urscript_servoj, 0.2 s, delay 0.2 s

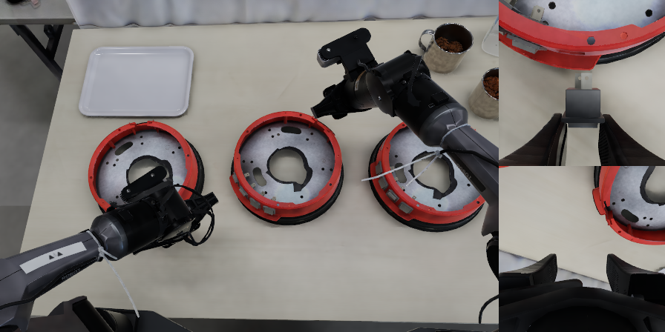R joints 26 103 -81 -6 43 2, 418 -105 191, 46 14 -88, -45 89 -9, 55. L joints -42 82 -37 17 50 -89, 189 196 93, 14 17 -98, 61 -79 -5, 24. Camera 0 1 853, 38 8 -92, 6 -100 -7
servoj([0.4553, 1.7993, -1.4149, -0.1067, 0.7584, 0.0376]) # right
rq_move(114) # right
servoj([-0.7324, 1.4385, -0.6504, 0.2885, 0.8812, -1.5550]) # left
rq_move(194) # left

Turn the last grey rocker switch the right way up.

servoj([0.5468, 1.9056, -1.5510, -0.1317, 0.7221, 0.0921]) # right
rq_move(113) # right
servoj([-0.6854, 1.5060, -0.6139, 0.3133, 0.7891, -1.5716]) # left
rq_move(212) # left
